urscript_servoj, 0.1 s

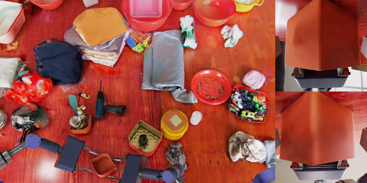R joints 85 -98 -112 -94 37 48 126, 212 103 44, 23 82 -53, -96 28 2, 83. L joints 85 51 -53 -104 -92 55 -104, 244 203 45, -25 -81 -53, 96 -29 0, 83. Camera -20 -24 1284, 47 0 -88, -3 -100 -1
servoj([1.4756, -1.7029, -1.9588, -1.6374, 0.6438, 0.8396, 2.1959]) # right
rq_move(20) # right
servoj([1.4779, 0.8890, -0.9252, -1.8071, -1.6025, 0.9639, -1.8084]) # left
rq_move(21) # left

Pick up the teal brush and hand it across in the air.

servoj([1.4578, -1.6895, -1.9505, -1.6875, 0.6405, 0.8694, 2.2065]) # right
rq_move(19) # right
servoj([1.4795, 0.8653, -0.9445, -1.8195, -1.6225, 0.9775, -1.8078]) # left
rq_move(20) # left
